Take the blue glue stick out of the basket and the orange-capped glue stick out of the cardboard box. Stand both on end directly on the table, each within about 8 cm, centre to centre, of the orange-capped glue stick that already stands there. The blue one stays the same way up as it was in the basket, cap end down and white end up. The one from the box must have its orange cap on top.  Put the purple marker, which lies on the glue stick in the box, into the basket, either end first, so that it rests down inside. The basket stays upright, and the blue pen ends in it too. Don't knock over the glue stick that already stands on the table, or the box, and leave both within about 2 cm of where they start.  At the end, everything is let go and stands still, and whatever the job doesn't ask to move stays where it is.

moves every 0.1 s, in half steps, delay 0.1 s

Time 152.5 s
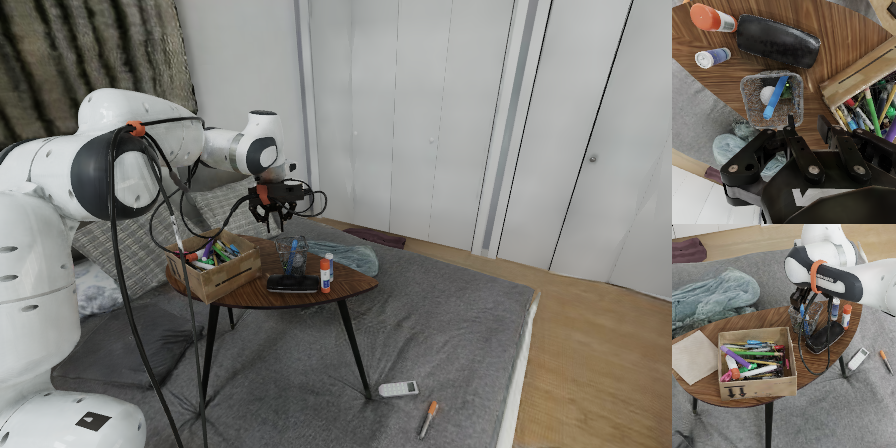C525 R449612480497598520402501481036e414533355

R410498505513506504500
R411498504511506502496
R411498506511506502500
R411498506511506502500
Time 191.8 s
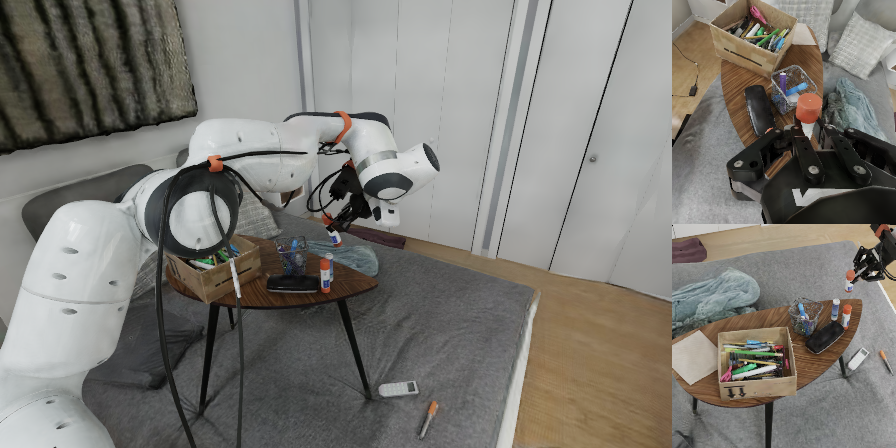C525 R498601462438564545541477588021e446547358

R555522490487516526490
R539538495487516529490
R521556497486518531490
R510566498487518529490
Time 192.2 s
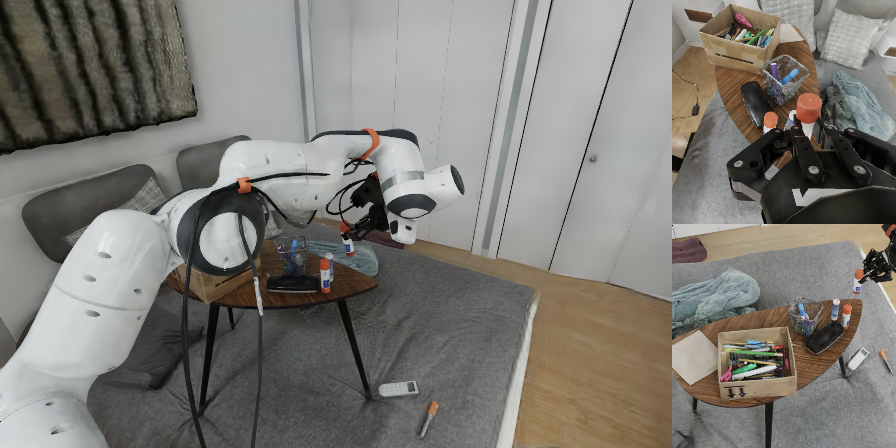C525 R506609461435558549553488584021e453554360

R504544496491512522490
R500538497494510519490
R501532499495510514490
R503522500496510510490
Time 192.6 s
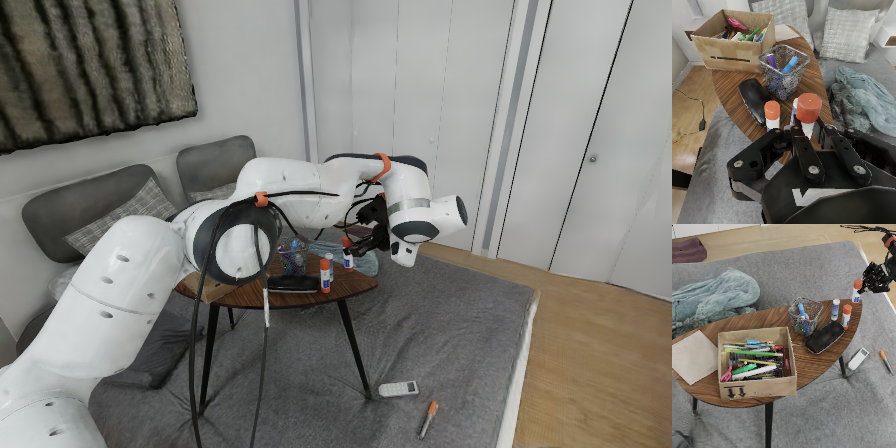C525 R506620460432554549557497582021e456559361

R504522498498510509490
R503518500499508507490
R504514498500506506490
R506506500500504503490
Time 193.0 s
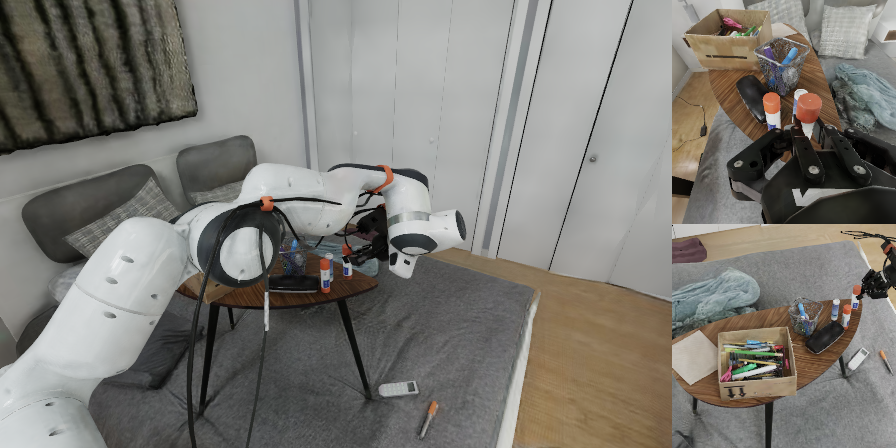C525 R506626460431552551560501580021e457560362

R506504500
R506502500
R506502500501504501490
R507502498
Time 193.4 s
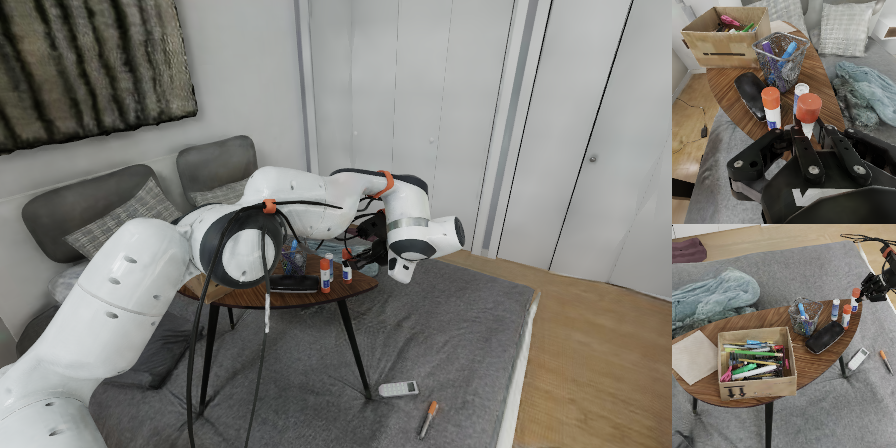C525 R506629460431552551560502580021e457561362

R507502498
R507502498
R506496500
R506492500
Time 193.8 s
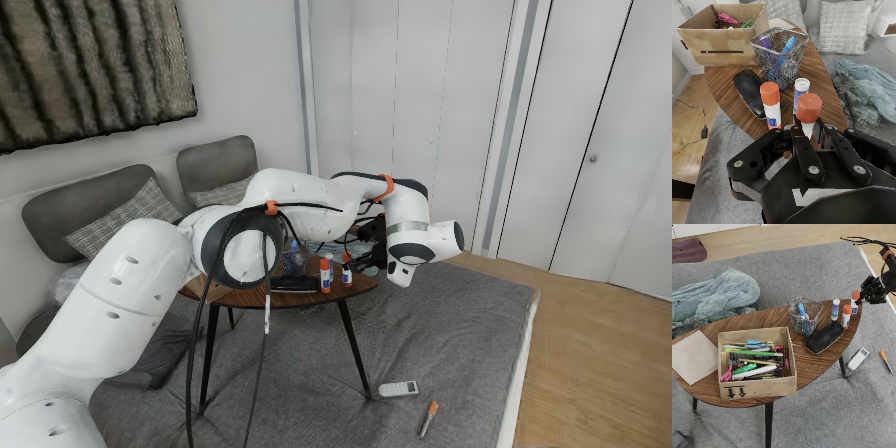C525 R506631460432552551561503579021e457561362

R506488500
R507486498
R507486498
R505488497
